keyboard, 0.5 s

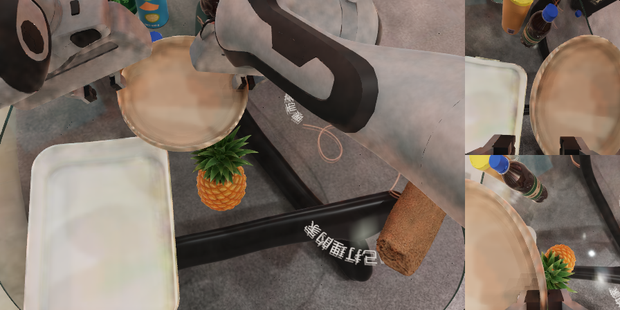R 19 688 475, -36 93 -8, 91 37 19, 5. L -175 628 424, 37 93 6, 91 -37 20, 32. Camera 1001, 0 89 46, 100 0 0

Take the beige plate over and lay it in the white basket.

R> a1 f1 w2 x5 L> d5 f29 w4 x1
